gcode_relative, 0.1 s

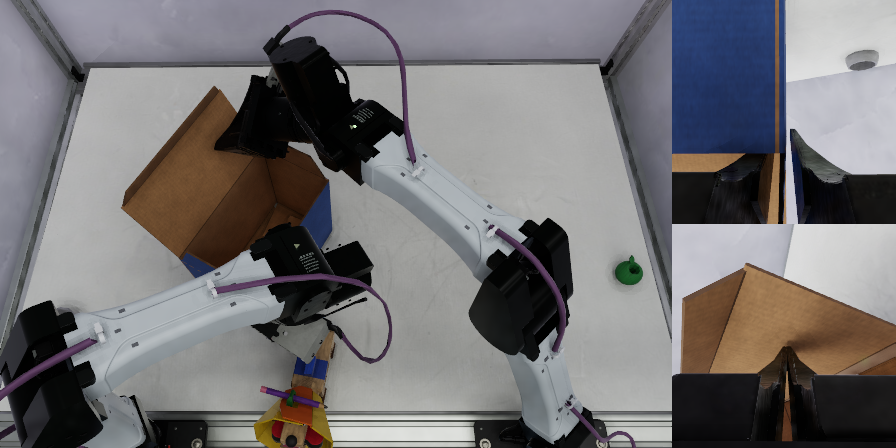R 392 166 258, 38 81 -44, 21 -54 -81, 0. L 202 160 180, 26 44 -86, -86 51 0, 13. Camera -25 -3 869, 42 1 -91, 0 -100 -1

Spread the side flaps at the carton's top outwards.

T1 G91 G1 X-5.5 Y-11.2 Z-4.6 A-1.8 B0.4 C-0.8 S0.0
T2 G91 G1 X0.0 Y0.2 Z3.6 A0.1 B0.1 C0.0 S18.1
